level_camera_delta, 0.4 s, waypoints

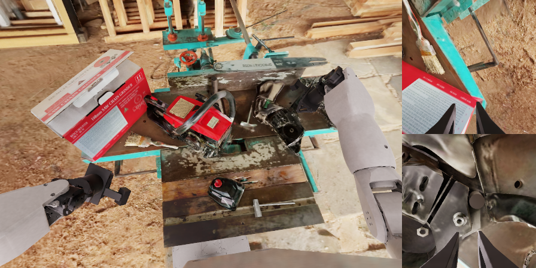R 430 711 510, -17 98 13, 62 0 78, 20. L -301 634 184, 2 88 47, -38 44 -81, 21. Base. Head -8 61. Camera 788, 0 88 48, 100 0 0

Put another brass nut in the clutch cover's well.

R496503499500500500512 L499500500500500501501 B500500501 E500501
